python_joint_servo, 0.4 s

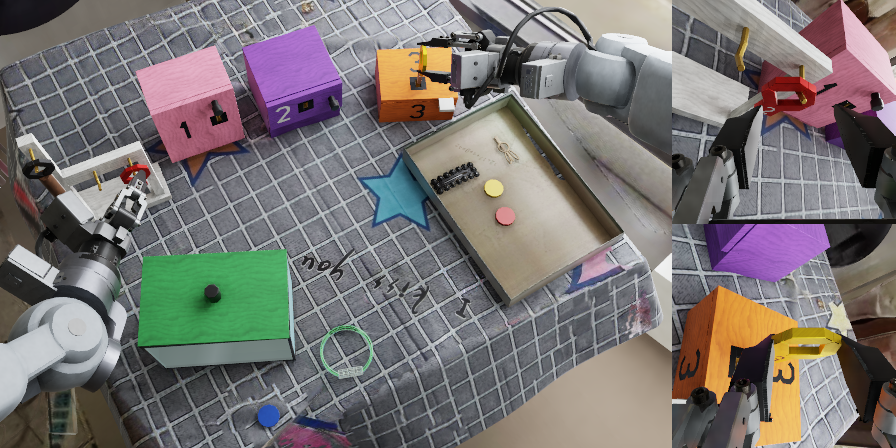R joints 22 52 -97 54 38 31 -8, 730 -177 133, 59 65 -48, 69 -10 72, 40. L joints 150 24 -78 -109 -141 -33 -9, 576 271 150, 87 -18 -47, 22 -70 68, 49. Camera 109 68 987, 40 -7 -92, -17 -99 0
right.servo_j([0.387, 0.915, -1.692, 0.940, 0.659, 0.547, -0.135])
right.gripper.move(0.040)
left.servo_j([2.615, 0.426, -1.356, -1.904, -2.461, -0.577, -0.151])
left.gripper.move(0.049)

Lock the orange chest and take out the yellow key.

right.servo_j([0.380, 0.908, -1.672, 0.942, 0.651, 0.544, -0.140])
right.gripper.move(0.028)
left.servo_j([2.611, 0.419, -1.354, -1.909, -2.457, -0.576, -0.155])
